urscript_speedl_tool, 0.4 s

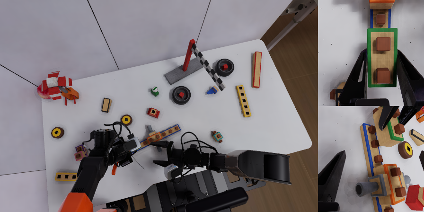R -24 744 13, -94 32 12, -13 -65 75, 89. L -111 760 36, 45 86 25, 44 3 -90, 31. Camera 823, 0 96 28, 100 0 0

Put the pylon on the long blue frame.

speedl(in_tool([0.000, 0.000, 0.000, 0.00, 0.00, 0.00]), a=5) # right
rq_move(8) # right
speedl(in_tool([-0.001, 0.000, 0.006, -0.01, 0.00, 0.00]), a=5) # left
rq_move(255) # left
